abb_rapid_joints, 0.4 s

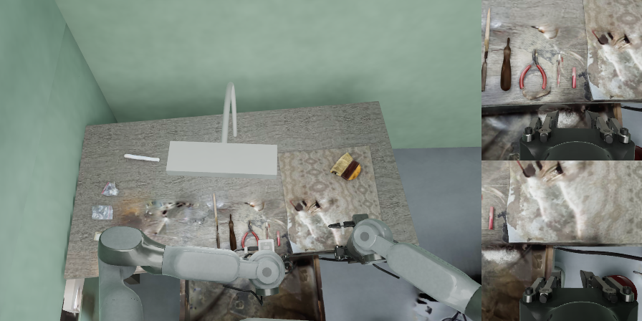R joints 28 22 -87 110 136 -41 47, 392 -284 106, 8 5 -100, 15 -99 -3, 31. L joints -2 -71 67 -108 -132 -10 -79, 375 -73 118, 36 -12 -92, 9 -98 16, 44. Camera 65 9 1406, 45 3 -89, 5 -100 -1
T_ROB_R: MoveAbsJ [27.9,21.8,-86.7,110.1,135.5,-41.2,47.0], vmax, fine, tool0;
T_ROB_R: g_MoveTo 31.4;
T_ROB_L: MoveAbsJ [-2.4,-70.7,66.8,-107.8,-131.5,-9.7,-79.5], vmax, fine, tool0;
T_ROB_L: g_MoveTo 44.2;

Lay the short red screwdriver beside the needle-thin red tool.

Stop;
